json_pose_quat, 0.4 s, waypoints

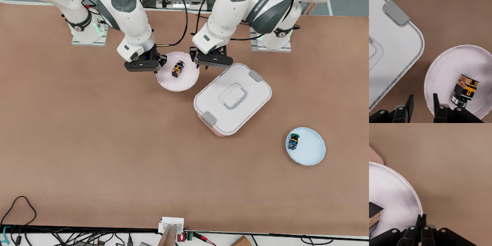R 361 -92 241, 0 13 -99, -1 -99 -13, 3. L 368 100 295, -1 -17 -99, -2 -99 17, 34. Camera 860 33 1052, -31 0 -95, -3 100 1
{"right": {"position": [0.361, -0.092, 0.241], "rotation": [0.064, -0.998, 0.007, 0.002], "gripper": 0.003}, "left": {"position": [0.368, 0.100, 0.295], "rotation": [0.083, 0.996, -0.010, -0.002], "gripper": 0.034}}

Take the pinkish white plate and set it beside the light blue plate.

{"right": {"position": [0.364, -0.094, 0.241], "rotation": [0.061, -0.998, 0.009, -0.001], "gripper": 0.000}, "left": {"position": [0.366, 0.089, 0.239]}}
